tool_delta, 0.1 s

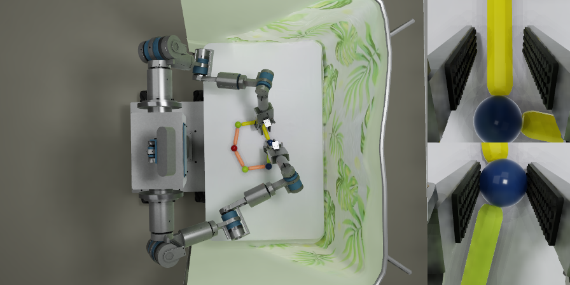R 331 1968 0, -5 94 34, 98 -1 18, 32. L 305 1969 60, 17 88 -44, -93 0 -37, 34. Camera 1991, 2 100 0, 100 -2 0

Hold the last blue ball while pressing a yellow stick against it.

R500500500500500500491 L500500500500500500501
